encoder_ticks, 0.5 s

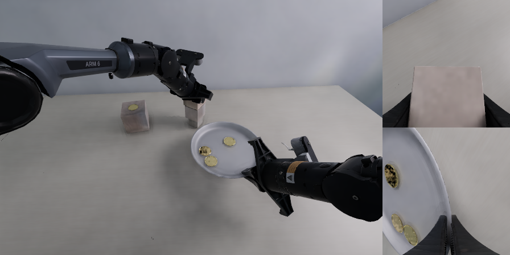R joints 25 83 -17 3 -11 89, 245 -151 67, 55 34 -76, -66 -38 -65, 3. L joints -35 128 -103 -1 30 1, 491 -23 127, 54 -35 -76, -55 -83 -1, 55. Camera 16 -16 443, 72 1 -69, -1 -100 -2
2337,2988,1853,2081,1919,3059,3,1652,3499,877,2039,2393,2058,55

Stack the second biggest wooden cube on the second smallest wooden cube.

2337,2988,1853,2081,1919,3059,0,1651,3502,885,2039,2381,2056,77
